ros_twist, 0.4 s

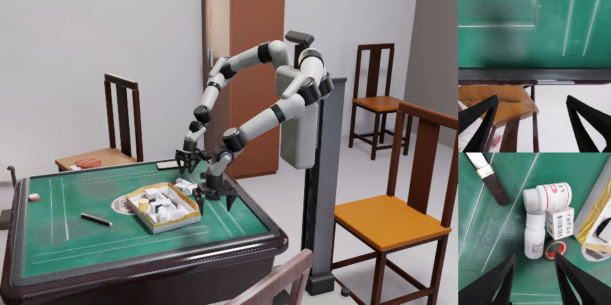R 449 -109 74, 22 12 -97, 83 50 25, 50. L 474 376 128, 0 0 -100, -100 0 0, 89. Camera 890 1712 840, -31 -89 -34, -94 33 0

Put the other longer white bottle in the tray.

right_twist: {linear: {x: 0.017, y: -0.012, z: 0.003}, angular: {x: 0.03, y: -0.02, z: -0.09}}
right_gripper: {position: 0.052}
left_twist: {linear: {x: 0.000, y: 0.000, z: 0.000}, angular: {x: 0.00, y: 0.00, z: 0.00}}
left_gripper: {position: 0.090}
